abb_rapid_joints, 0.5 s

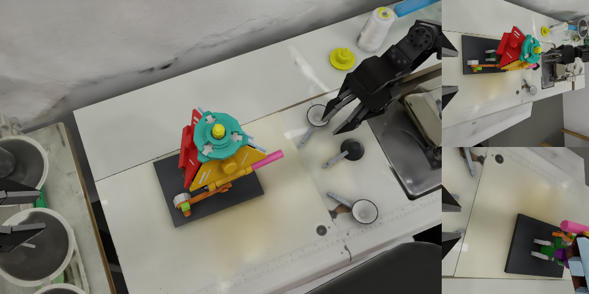R joints -40 -78 62 -104 -21 -4 63, 343 -273 111, -11 58 -81, 97 23 4, 24. L joints 47 88 59 -130 51 28 -70, 318 222 335, -6 -70 -71, -100 9 0, 34. Camera 148 47 799, 32 -14 -94, -39 -92 0
T_ROB_R: MoveAbsJ [-39.9,-77.9,61.6,-104.3,-21.5,-3.5,62.8], vmax, fine, tool0;
T_ROB_R: g_MoveTo 24.0;
T_ROB_L: MoveAbsJ [47.0,87.7,58.5,-130.2,50.8,27.9,-70.0], vmax, fine, tool0;
T_ROB_L: g_MoveTo 34.2;

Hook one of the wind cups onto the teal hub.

T_ROB_R: MoveAbsJ [-32.9,-82.4,65.6,-100.0,-20.3,-11.1,53.9], vmax, fine, tool0;
T_ROB_R: g_MoveTo 23.8;
T_ROB_L: g_MoveTo 35.4;
